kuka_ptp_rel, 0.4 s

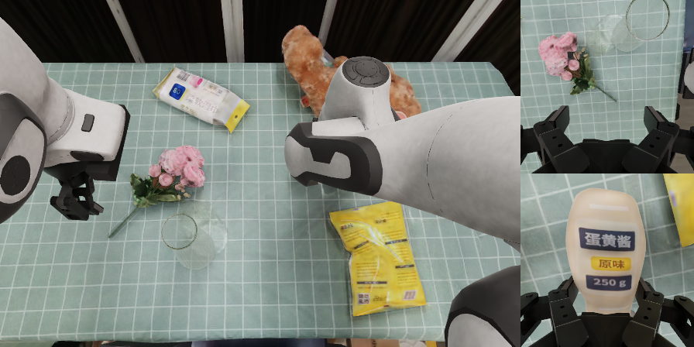R joints 12 15 1 -135 0 150 67, 497 -139 73, -1 0 -100, -99 15 1, 63. L joints 1 -40 -1 -153 0 113 44, 333 253 301, -1 1 -100, -100 -2 1, 85. Camera 163 0 814, 37 1 -93, 7 -100 2

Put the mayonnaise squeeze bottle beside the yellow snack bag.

R: PTP_REL {A1 -0.28, A2 -0.52, A3 -0.32, A4 -0.35, A5 0.19, A6 -0.20, A7 0.64}
R: GRIP(23.2)
